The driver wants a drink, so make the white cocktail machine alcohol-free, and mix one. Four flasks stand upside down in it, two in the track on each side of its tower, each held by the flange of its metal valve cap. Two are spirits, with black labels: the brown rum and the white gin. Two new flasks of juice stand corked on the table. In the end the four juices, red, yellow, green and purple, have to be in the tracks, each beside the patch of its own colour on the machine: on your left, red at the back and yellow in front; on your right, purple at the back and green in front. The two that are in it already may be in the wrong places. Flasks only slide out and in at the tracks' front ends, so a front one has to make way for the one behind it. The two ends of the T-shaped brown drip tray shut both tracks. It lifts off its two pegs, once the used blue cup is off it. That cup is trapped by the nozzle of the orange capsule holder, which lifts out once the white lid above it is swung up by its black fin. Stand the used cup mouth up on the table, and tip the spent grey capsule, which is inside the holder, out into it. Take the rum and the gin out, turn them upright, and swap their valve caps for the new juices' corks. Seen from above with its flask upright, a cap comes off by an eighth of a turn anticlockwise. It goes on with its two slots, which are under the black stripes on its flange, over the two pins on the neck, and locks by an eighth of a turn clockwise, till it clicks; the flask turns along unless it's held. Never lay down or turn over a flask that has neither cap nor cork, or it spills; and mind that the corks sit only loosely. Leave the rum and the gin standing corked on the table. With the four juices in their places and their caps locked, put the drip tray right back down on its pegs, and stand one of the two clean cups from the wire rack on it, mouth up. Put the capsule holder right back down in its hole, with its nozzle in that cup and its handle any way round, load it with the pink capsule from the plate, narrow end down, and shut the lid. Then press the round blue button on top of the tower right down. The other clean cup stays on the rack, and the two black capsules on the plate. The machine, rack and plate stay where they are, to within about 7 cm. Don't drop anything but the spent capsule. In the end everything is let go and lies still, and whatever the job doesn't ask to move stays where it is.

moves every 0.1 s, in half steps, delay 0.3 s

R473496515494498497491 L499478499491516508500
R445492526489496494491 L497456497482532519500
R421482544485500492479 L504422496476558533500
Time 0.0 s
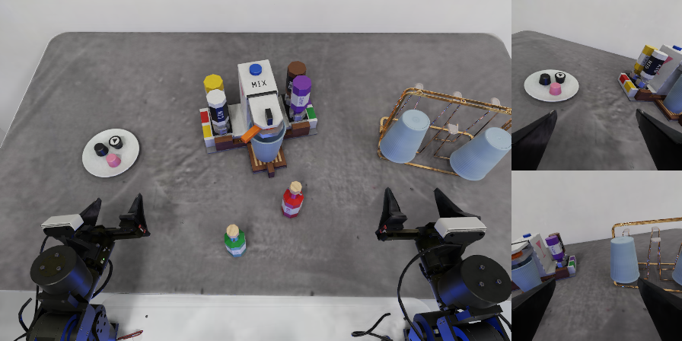C562 R573640311492513599598519505094 L432652314511527596596471497094

R407474553483502491483 L509410492472576543500
R397472560483500491475 L512416489476578542500
R394474560483498491483 L515434484480572537500
R392482557479496489476 L511458482486552529500
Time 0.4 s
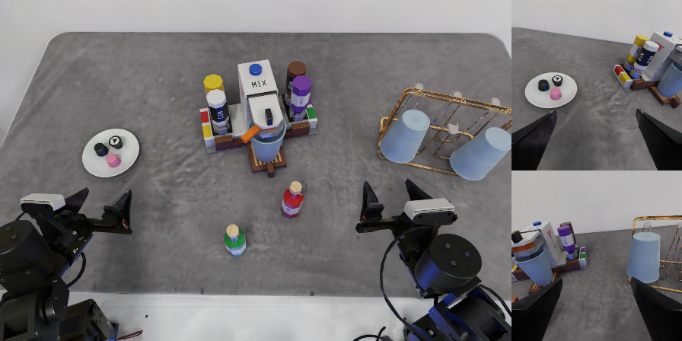C562 R559640316487524596598514510074 L430641315525543587596482481094

R390486555478496488483 L509470483492538521500
R392492554476494486488 L508486488495522510500
R393496553475494485500 L507496493497510503500
R405500547476494486500 L507500496
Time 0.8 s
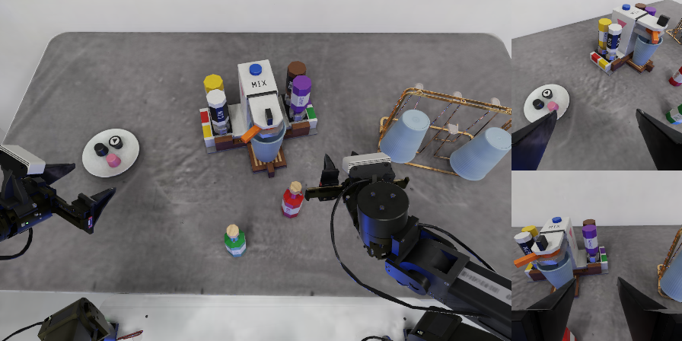C562 R537633328485536592599509513042 L430628313543560567585497447094

R414504539478494485500 L504498499
R438510527483494488500
R454512518486496491500
R478514509492498494500
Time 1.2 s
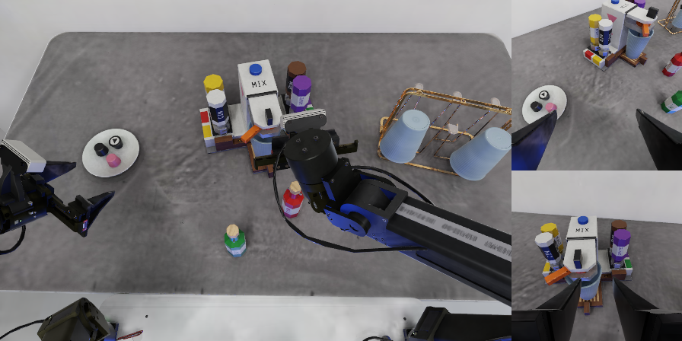C562 R517629338484549586599504517034 L431627312546563563581499442094

R491516503494500497500
R497516503
R497514503
R497514503
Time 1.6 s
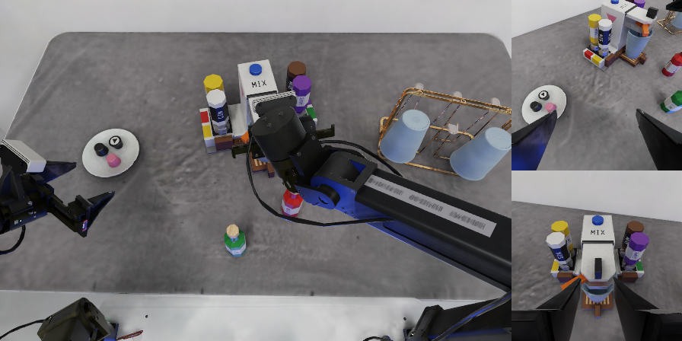C562 R509628341483554582598501519034 L431627312546563563581499442094

R497514503
R499510501
R499504501
hold
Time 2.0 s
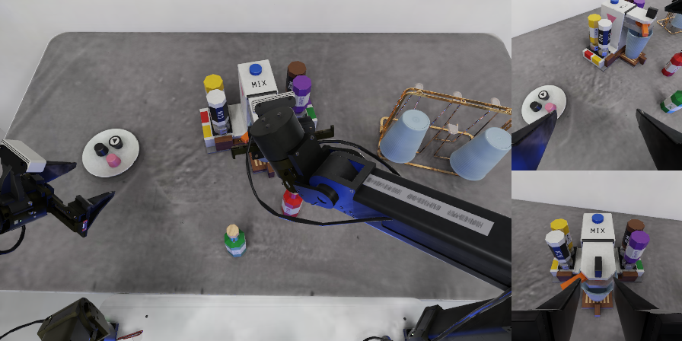C562 R509629341484555582598501519034 L431627312546563563581499442094

hold
hold
hold
R499512523
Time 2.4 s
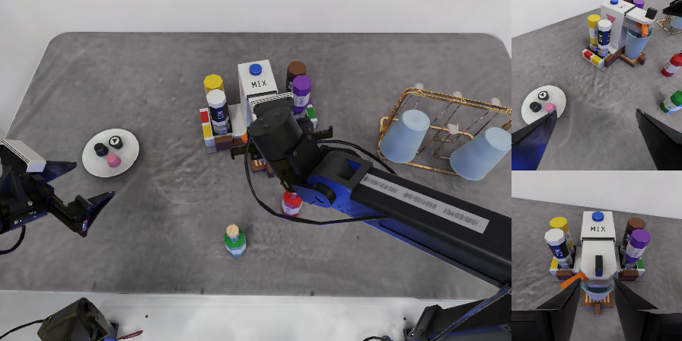C562 R509630341484556581598500519034 L431627312546562563581499442094

R497522544499500499500
R495524548
R491520541
R491508522
R494500508
R496494501503498500466
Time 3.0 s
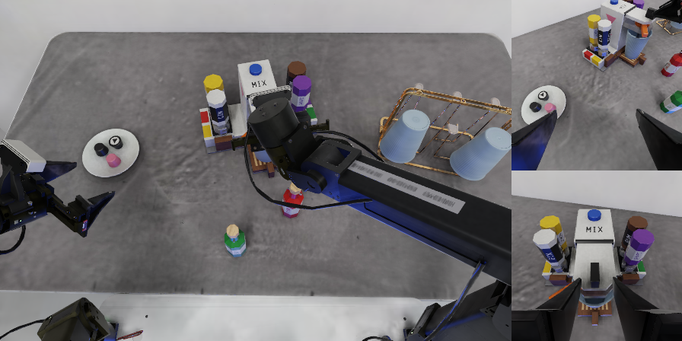C562 R509635348486557581598500518034 L431627312546562563581499442094

R496496501503498500466
R496496501501498501481
R499498501500500500490
R499498501500500500490
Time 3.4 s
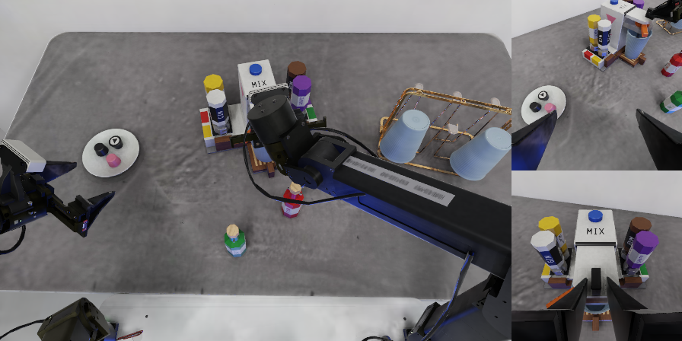C562 R508636350485557581598500518015 L431627312546562563581499442094

R499498501501500501490
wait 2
R497480508496500498490
R497462517490500498490
R495448527489500500490
R493440537493500501490
R488434549496502504490
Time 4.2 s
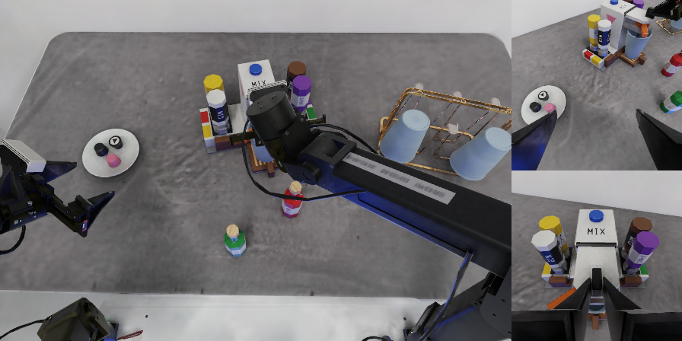C562 R508635350486560578598499519011 L431627312546562563581499442094

R487436556497502506490
R486450559496502504490
R488462560494502503490
R490474553496502501490
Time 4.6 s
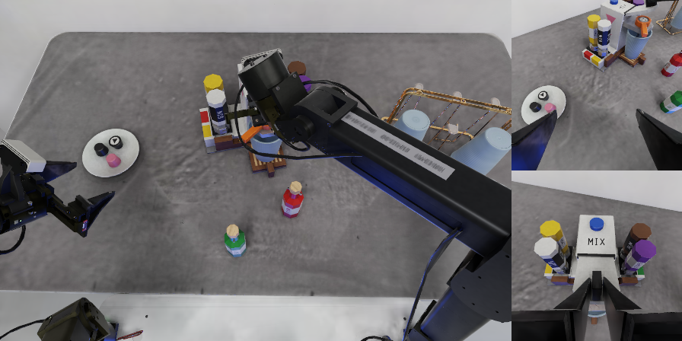C562 R507627355487570571598499520011 L431627312546562563581499442094

R493484545496500501490
R495488530
R495492518
R497492514507500502490
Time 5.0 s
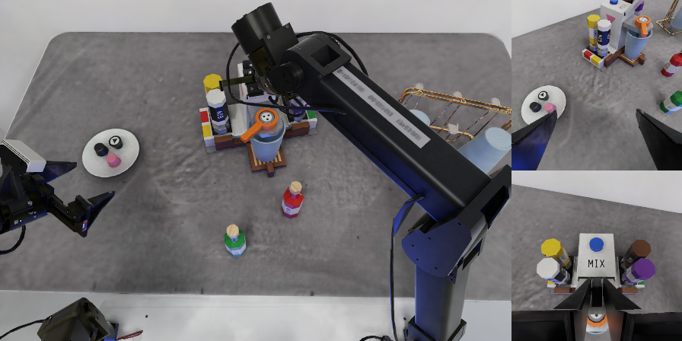C562 R505622364487575565598500519011 L431627312546562563581499442094

R497492514507500502490
R497492514507500502520
R497492514507500502520
R500498506503502500515
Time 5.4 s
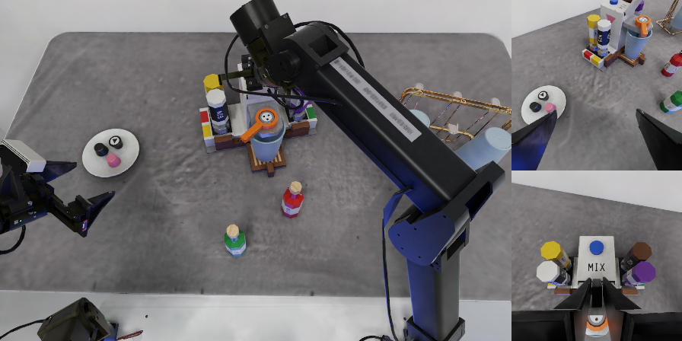C562 R505622366487576564598500519011 L431627312546562563581499442094

R507510493494502497500
R506512492494502497500
R505508493
R502506496
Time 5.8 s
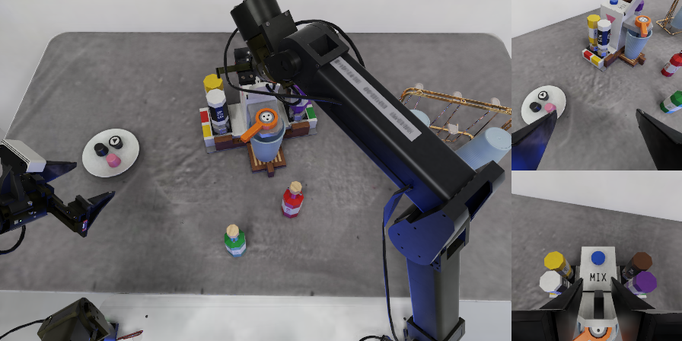C562 R504619368486572568598501519030 L431627312546562563581499442094

hold
hold
R503484494507500502500
R506466489515500502500
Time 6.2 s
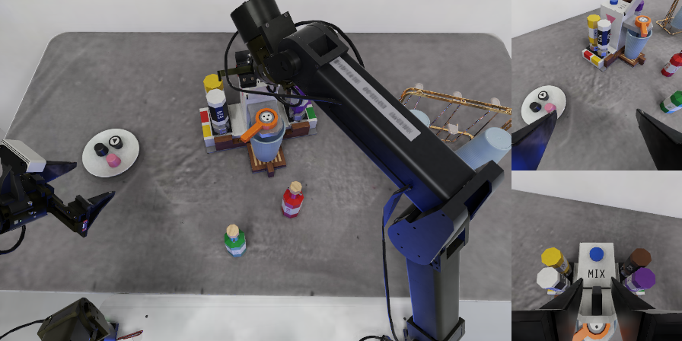C562 R505621368487573567598500519030 L431627312546562563581499442094

R506454492521500505500
R504456496521500505500
R503476500513498502500
R499490501
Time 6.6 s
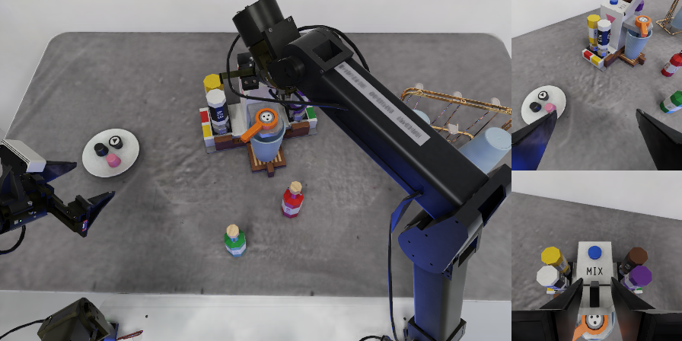C562 R506618366487570570598500518030 L431627312546562563581499442094

R497494503
R499494501
R499494501
R499496501
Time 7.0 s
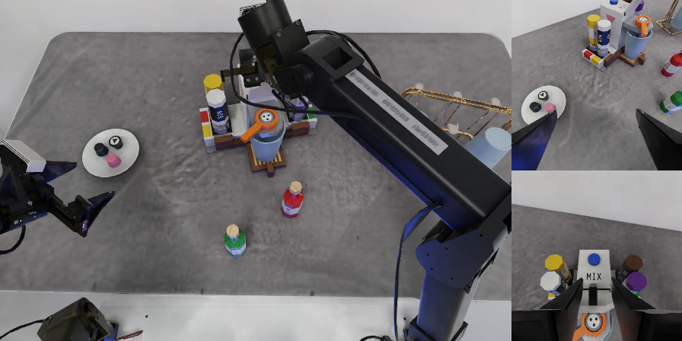C562 R506615365486565574598500518030 L431627312546562563581499442094

R499496501
hold
hold
hold
hold
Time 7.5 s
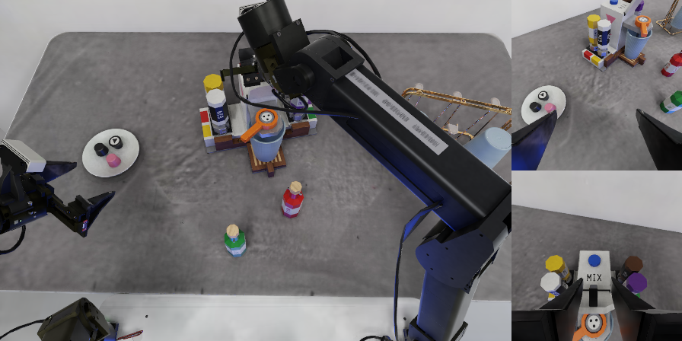C562 R506614366486565575598500519030 L431627312546562563581499442094

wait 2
R523498478494488500500 L526504511501502499491
R547498459490478498500 L551508523504504499491
R575494436489464497500 L576512538506502497480
R591500418489456494500 L590516550504498496484
R594508410489456494500 L597514557505496493476
R593512409492458494500 L595512562507494493483
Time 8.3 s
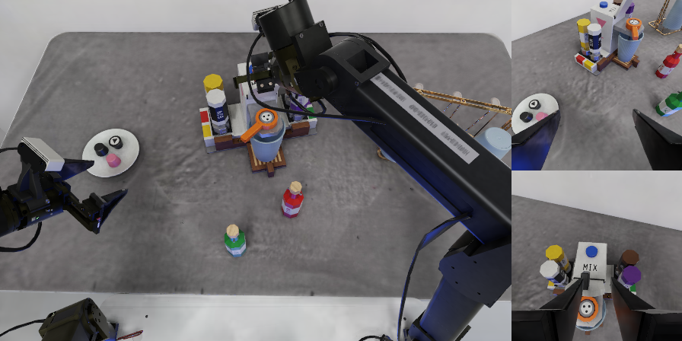C562 R513614360479568570596500528030 L440628314550561561577500437082

R591524407494464497500 L598512562509496492477
R593528406499470499500 L601510562510498493484
R593530409501480501500 L600510560510498493489
R591532410506484503500 L601508559510498493500
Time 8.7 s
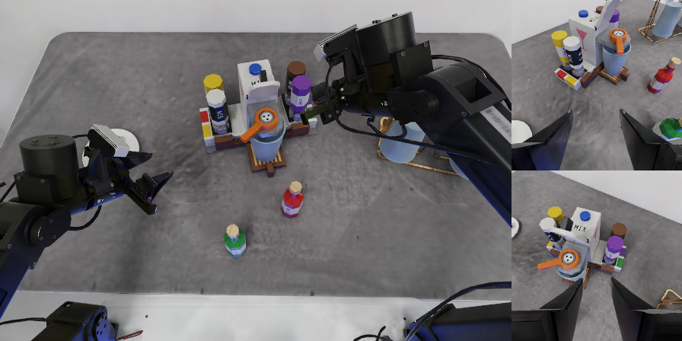C562 R533615344466572560587500550030 L460632323555559560574499433051

R592534411508490506500 L590500556512498492500
R594532413510494507500 L580498551510498493500
R582526421511498509500 L557496540509496495500
R571524426512498510500 L541496530506496495500
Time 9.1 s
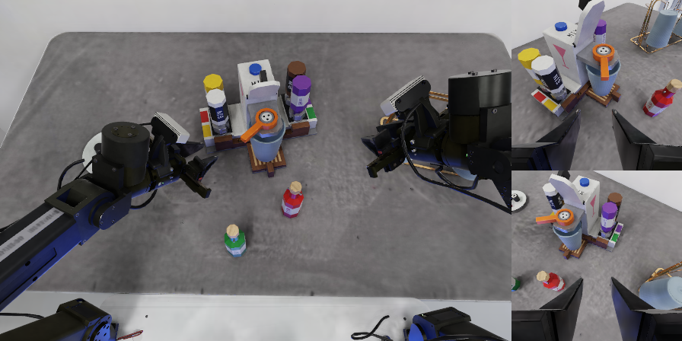C562 R554621326460571558582499557030 L481637332559555559571499430037

R549516444511496509500 L518496519504496496500
R528508457508494509500 L504496513
R508500476505492506500 L498496510
R493498487504494504500 L497498508
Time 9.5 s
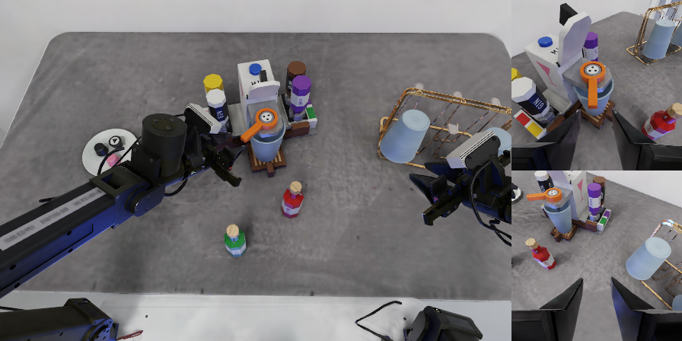C562 R572627313460565564584499554030 L492637337561552560570499429037

R489496494501496504500 L497498508
R490496495 L497498508
R492494497 L497498506
R492494497 L498498504
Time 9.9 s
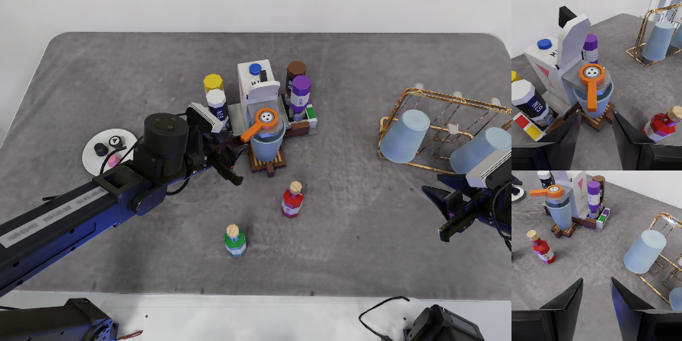C562 R575628309458563566584499555030 L493637338561551560570499429037

R493496498
R496498498
hold
hold
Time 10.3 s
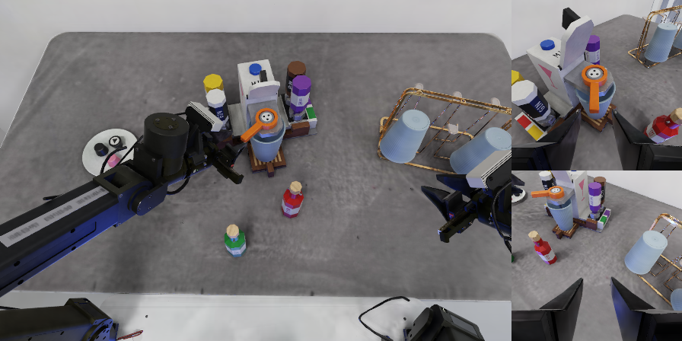C562 R575628309457562565583500555030 L492637338561550561571499430037

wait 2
R473508512501492501510 L509508513
R445518526503484500510 L519518529
R420524549503480500523 L524522532
R407524564504480499519 L524518529
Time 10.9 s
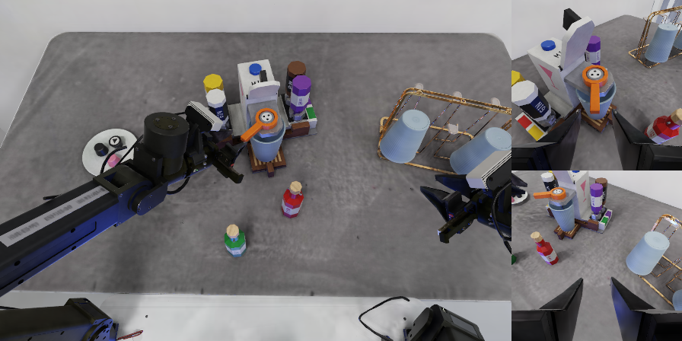C562 R573628309455561565582501557032 L493637339561550562572499430037

R402514580506484503528 L525514524
R403504587506490503520 L523514519
R403506590508498503526 L512508510
R405510591510504505518 L506504503
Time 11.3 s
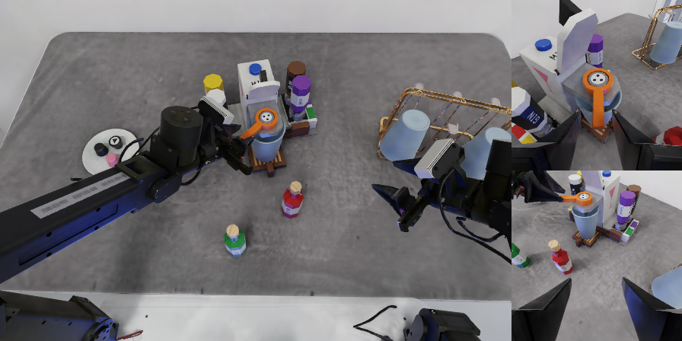C562 R555632317443560556570501571061 L497641345560551562572499430037

R406530584510514505510 L503500500500500500463
R408544577510518505500 L501502499500500500463
R420554564508520506500 L501502499500500500479
R433556554508522506500 L499502501500498503487
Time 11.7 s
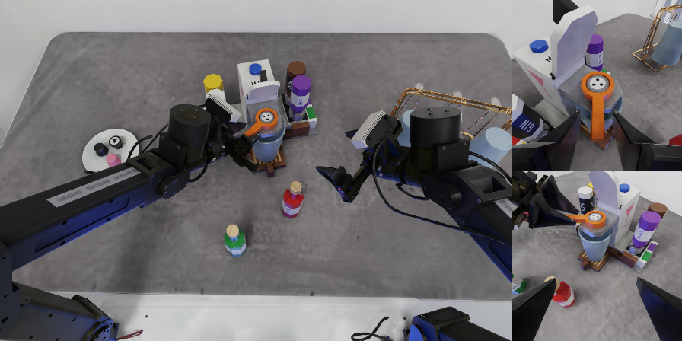C562 R535636331438558554566501575092 L499642347560550562572499430029

R453540541510518505500 L497502500500498503487
R468526533508514503500 L497502500500500500487
R486508524507510502500 L497488500
R497500514504508502500 L499472499
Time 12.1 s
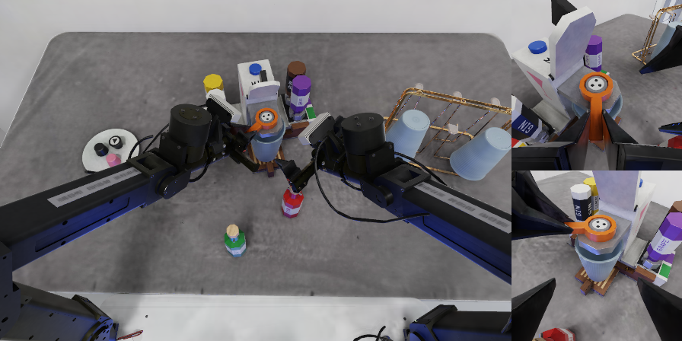C562 R519648340442555559572501569093 L499642347561550562572499430014

R504496510504506502500 L500456494
R503498509 L502444493
R504500507 L502442487
R504500507 L506442480
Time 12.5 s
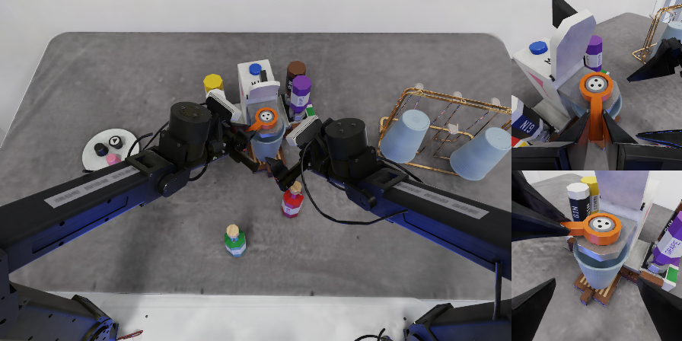C562 R516650343443553562574501567093 L499640346560551561572499430014

R503502506 L508440462499500501490
L509438448497498500490
L492446423493492504490
L474456407488488508490
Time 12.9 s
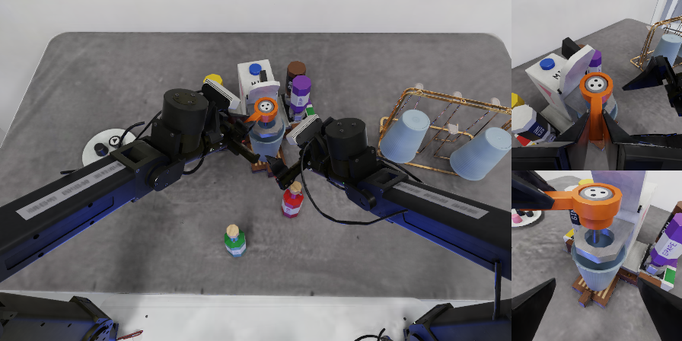C562 R516650343444553564575500566093 L499630344559551562572500431014

L473466386491500505490
L479474375496516501490
L509492372500532497490
L536506374503540494490
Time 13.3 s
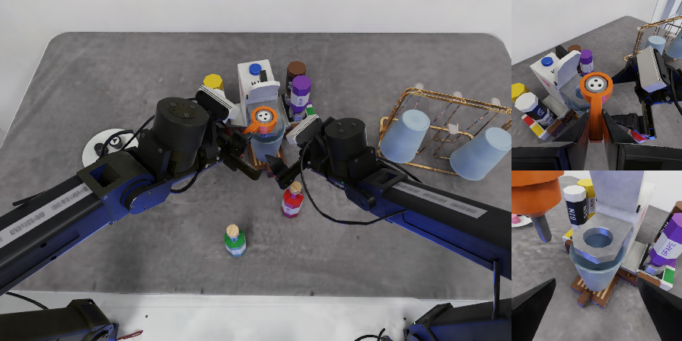C562 R516650344444552564575500566093 L497621329555556563575500434014

L554516393505542493490
L558510413505540490490
L549504438505530490490
L538500456505522490490
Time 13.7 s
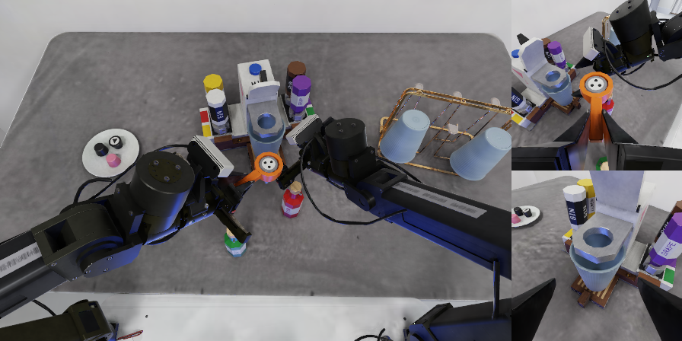C562 R516650344444552564575500566093 L499621305566556551561500421014

L522494477505512493490
L512492489503508494490
L506490495502506496490
L503492494
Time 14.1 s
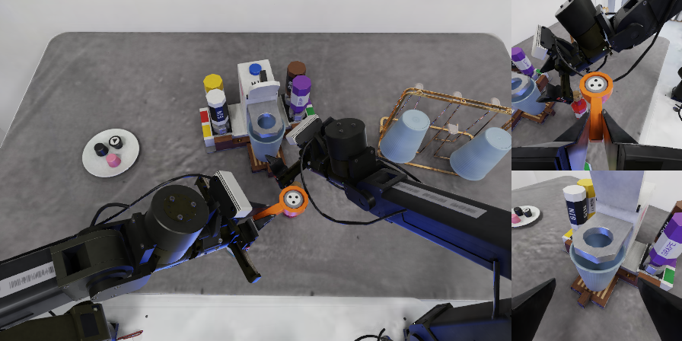C562 R516650344444552564575500566093 L507624295575553540548499412014

L503492494
L503492494
L502492496
L501494499
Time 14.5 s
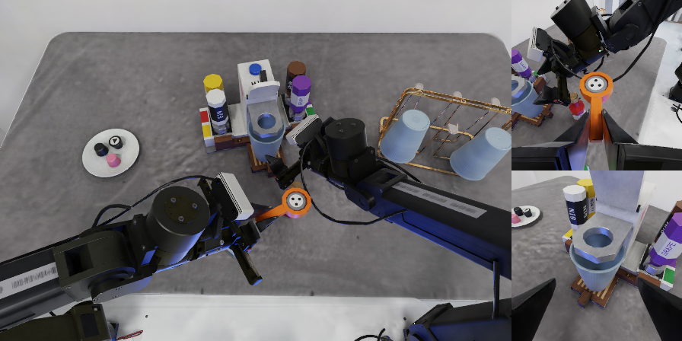C562 R516650344444552564575500566093 L508624294576552539547499411014

hold
hold
hold
hold
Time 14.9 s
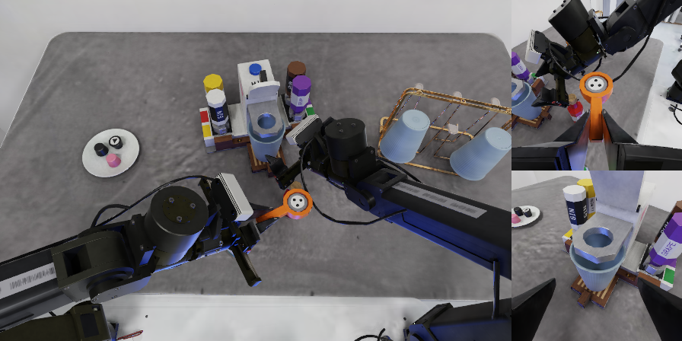C562 R516650344444552564575500566093 L508623294577551538545499411014

R488510514
R479522528
R472526534500502500500
R470522536
R472518534
R475520534
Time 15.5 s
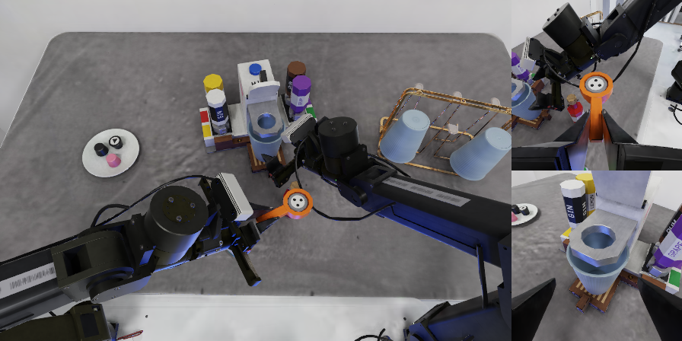C562 R514654347444553564575500566093 L508623294577551538545499411014

R476516530
R478516526
R485508516
R495502507
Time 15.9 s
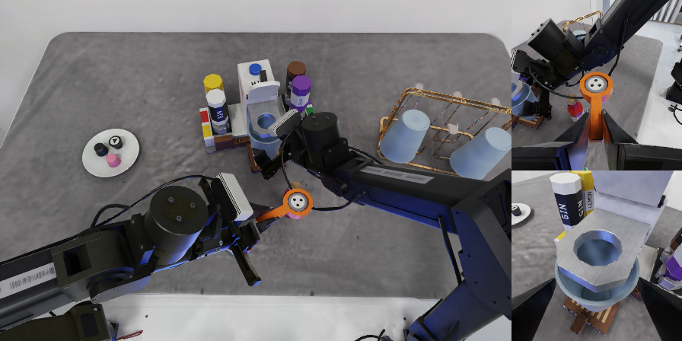C562 R508659353445553564576500565093 L508623294577551538545499411014

R500498503500500500460
R500498503500500500460
R500498503500500500460
R501500501500500500460
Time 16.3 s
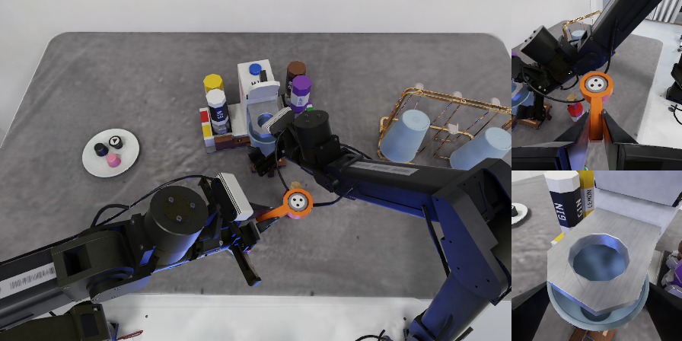C562 R506660356445553564576500565086 L508623294577551538545499411014

R500500500500500500460
R500500500500500500460
hold
hold
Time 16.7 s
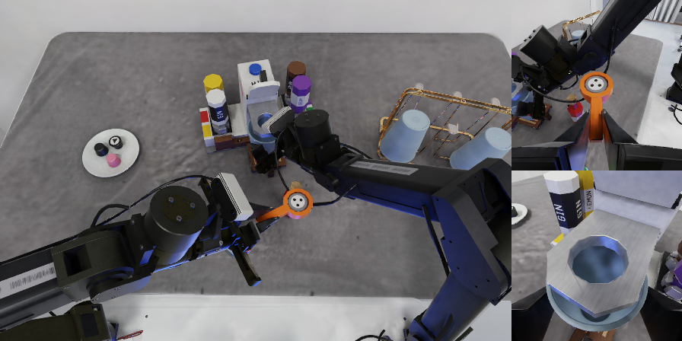C562 R506660356445553564576500565077 L508623294577551538545499411014

R513496502
R524490502
R540492501
R545496499
R554500496499498499490
R555498495
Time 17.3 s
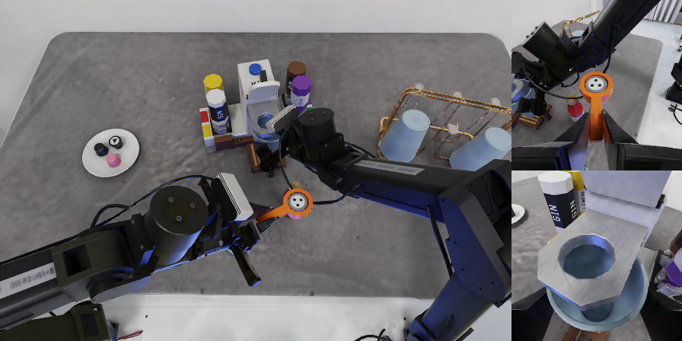C562 R509659356446553565577500564077 L508623294577551538545499411014

R560494491
R561492487
R556476475501500499490
R548464466501504499490
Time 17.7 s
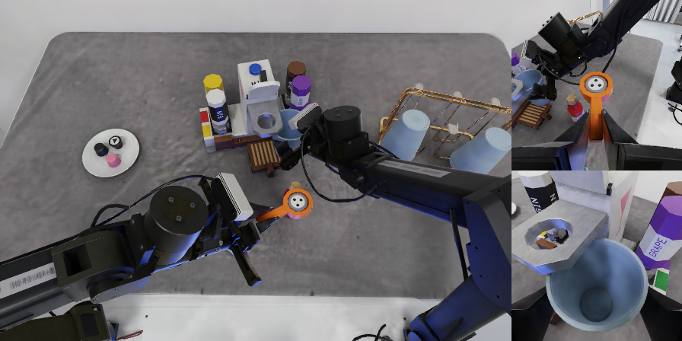C562 R521659356447554565578500563077 L508623294577551538545499411014

R561478446500524500490
R583502431497542500490
R603514423497558500490
R609508423500562503490
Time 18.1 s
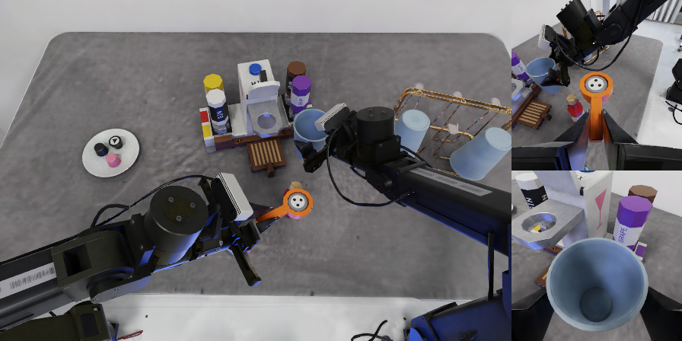C562 R532654351449553568580499560077 L508623294577551538545499411014

R612506421500564503490
R613508419500566503490
R614512416499566501490
R616514414499566501490
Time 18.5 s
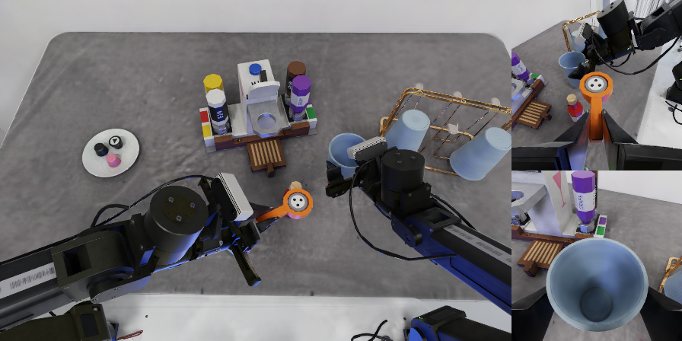C562 R551655336476554581596499529077 L508623294577551538545499411014

R615514412499564501490
R615516412497564500490
R602514422497558500490
R588514430497550500490
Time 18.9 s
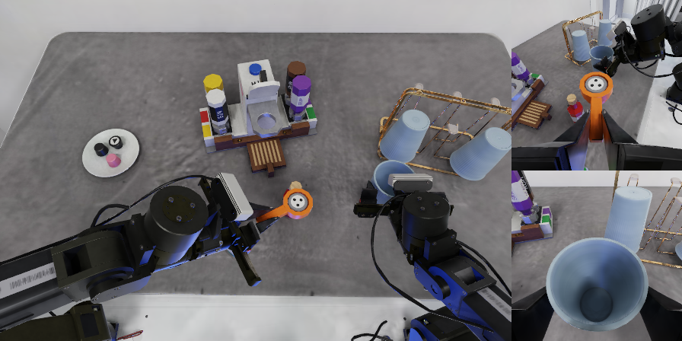C562 R572657320510553584599500489077 L508623294577551538545499411014

R558518451499534499490
R538524467499522499490
R520528484499510499490
R510528493
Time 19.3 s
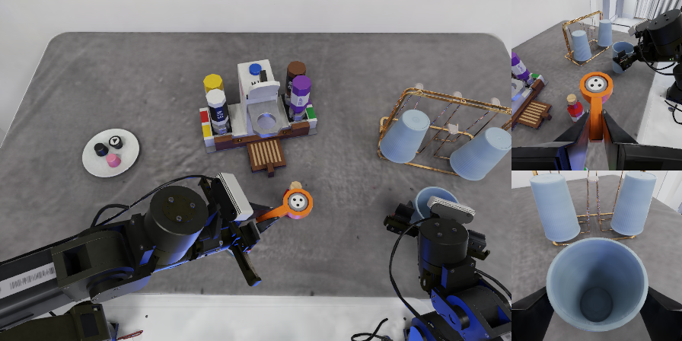C562 R589659306537554576590500456077 L508623294577551538545499411014

R503514500
R501504501
R501504499
R500504497
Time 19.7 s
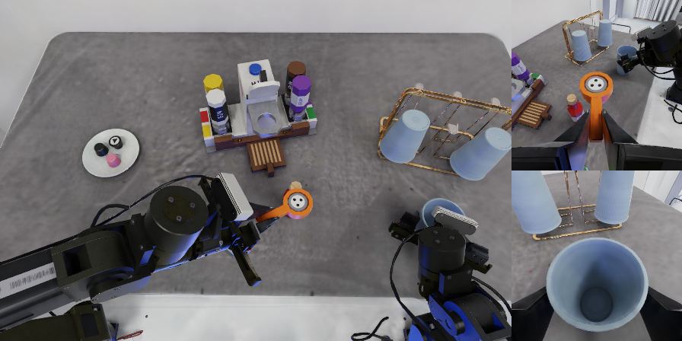C562 R593664303542554573587500450077 L508623294577551538545499411014

R500504497
R500504497
R500504497
R500504497
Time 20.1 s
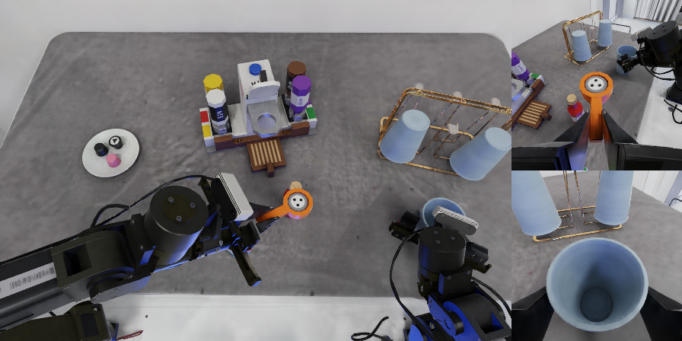C562 R593664304542553573586500450077 L508623294577551538545499411014

R500504497
R500504497
R500504497
R500504497
R500504497
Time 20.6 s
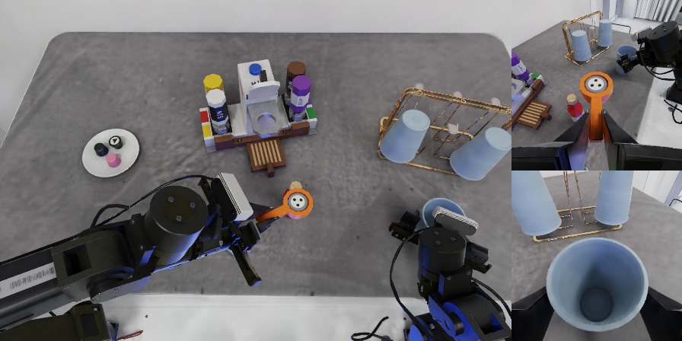C562 R593664304542553573587500450077 L508623294577551538545499411014

R501504499
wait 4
R499502499500500500518
R499502499500500500518
R500500500500502500515
R500484508507502502500
R500482508510502502500
R500488506507502502500
